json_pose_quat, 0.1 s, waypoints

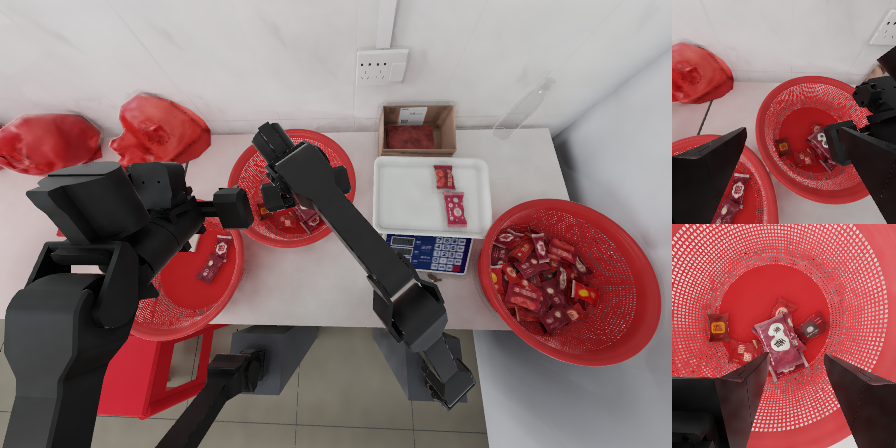R 414 85 143, 31 11 -94, 26 -96 -2, 51. L 350 232 297, 77 1 -64, 2 -100 1, 86. Camera 183 -12 660, 28 5 -96, 2 -100 -5
{"right": {"position": [0.414, 0.085, 0.143], "rotation": [0.033, -0.978, -0.128, -0.163], "gripper": 0.051}, "left": {"position": [0.350, 0.232, 0.297], "rotation": [0.002, 0.905, 0.014, 0.424], "gripper": 0.086}}

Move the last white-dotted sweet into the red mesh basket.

{"right": {"position": [0.432, 0.031, 0.143], "rotation": [0.034, -0.978, -0.128, -0.161], "gripper": 0.053}}
